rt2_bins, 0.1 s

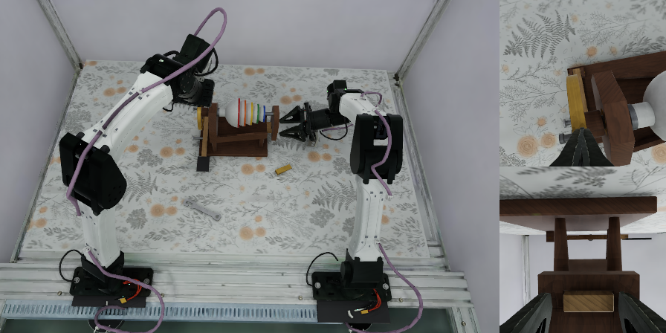R 450 -137 80, 1 92 -40, -100 0 -1, 45. L 441 103 218, 52 -8 -85, -16 -99 -1, 0. Camera -188 -18 956, 49 -2 -87, 1 -100 3

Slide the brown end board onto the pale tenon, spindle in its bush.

0 128 128 128 128 128 128 132 128 128 127 128 128 128 255
